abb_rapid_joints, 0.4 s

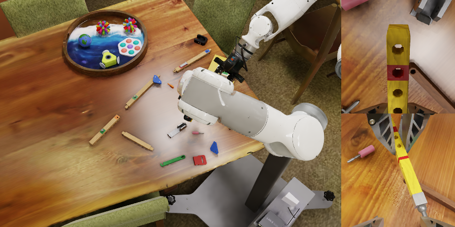R joints 34 -55 -62 -113 76 -6 18, 372 22 141, 8 69 -72, 99 1 13, 25. L joints -42 -57 71 -116 93 -20 12, 377 134 84, 13 -23 -96, 95 31 5, 12. Camera -33 693 1204, 36 -36 -86, -71 -70 0
T_ROB_R: MoveAbsJ [33.8,-54.9,-62.2,-112.6,75.6,-6.4,18.3], vmax, fine, tool0;
T_ROB_R: g_MoveTo 24.8;
T_ROB_L: MoveAbsJ [-42.2,-56.9,71.4,-115.8,92.7,-19.6,11.6], vmax, fine, tool0;
T_ROB_L: g_MoveTo 11.9;

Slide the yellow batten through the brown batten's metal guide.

T_ROB_R: g_MoveTo 24.6;
T_ROB_L: MoveAbsJ [-42.9,-58.4,71.0,-116.0,96.9,-17.5,13.5], vmax, fine, tool0;
T_ROB_L: g_MoveTo 0.0;
